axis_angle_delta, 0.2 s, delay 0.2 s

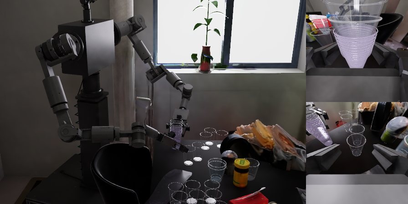R 528 -137 116, 41 70 -58, 86 -51 -1, 73. L 444 61 89, 8 -94 -34, -100 -8 -1, 67. Camera 926 -1682 949, -32 88 -34, 94 34 0

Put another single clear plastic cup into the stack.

right position: 0.6 1.2 -0.4; rotation: 0.88 -0.28 0.39 0.5; gripper: 7.4
left position: 0.0 0.0 0.0; rotation: 0.88 -0.43 0.20 0.1; gripper: 6.6
